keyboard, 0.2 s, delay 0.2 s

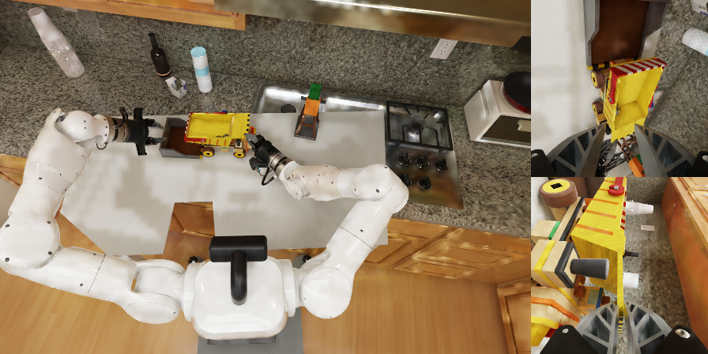R -47 931 694, -69 8 72, -12 -99 0, 5. L -325 831 621, 52 70 49, -10 -52 85, 27. Camera 1085, 2 88 48, 100 -2 0

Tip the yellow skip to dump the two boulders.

R> a10 r16 l5 x5
